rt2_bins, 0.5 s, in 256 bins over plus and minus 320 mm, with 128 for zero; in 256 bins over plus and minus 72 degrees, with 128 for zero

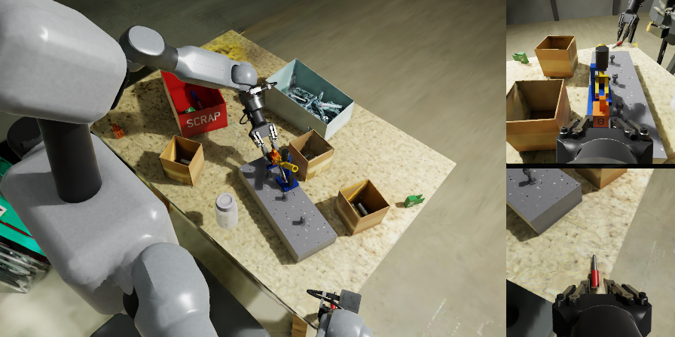R 323 -416 27, 40 21 -89, 48 -88 1, 28. L 552 28 89, -19 -75 -63, -97 25 0, 27. Camera -48 -480 1045, 43 44 -79, 71 -70 0

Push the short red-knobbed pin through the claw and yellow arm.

0 129 129 125 128 128 128 255 128 128 128 128 128 128 255
